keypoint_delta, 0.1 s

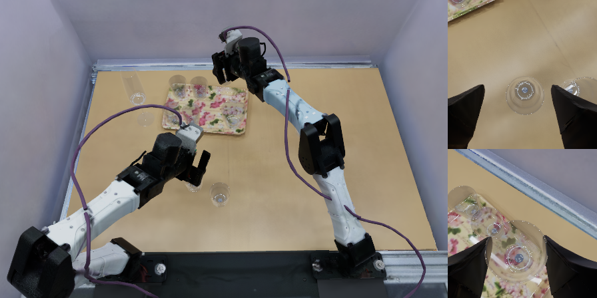R -12 803 771, -56 35 75, 80 -1 60, 61. L -103 839 431, 39 62 68, 86 1 -50, 83. Camera 972, -1 87 49, 100 1 0

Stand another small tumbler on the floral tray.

R485511506500479506482481496 L499511495504503490508506496
